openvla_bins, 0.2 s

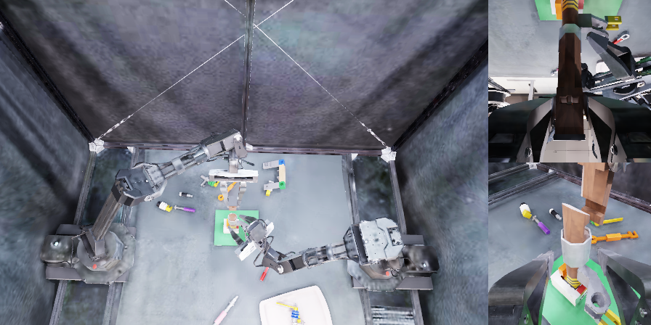R -27 202 1159, -68 -51 52, 71 -63 32, 46. L -36 132 1097, -3 95 32, 100 2 3, 24. Camera 1256, 3 -42 -90

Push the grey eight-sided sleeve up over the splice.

123 125 131 128 128 128 201 128 128 128 128 128 128 0
